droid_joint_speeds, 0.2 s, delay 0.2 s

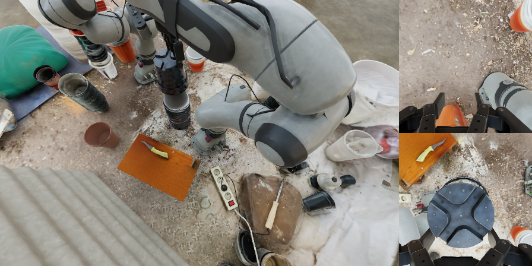R joints 86 -58 9 -136 8 77 -74, -59 -120 463, 0 -1 -100, 25 97 -1, 88. L joints 26 -67 22 -164 17 93 46, 132 505 289, -2 -11 -99, -25 -96 11, 53. Camera -281 -524 863, 23 28 -93, 76 -64 0

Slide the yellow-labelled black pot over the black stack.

[-0.04, -0.15, 0.08, -0.40, 0.09, 0.26, -0.06, 0.17, 0.62, -0.14, 0.28, 0.19, 0.35, -0.18, -0.10, 0.40]
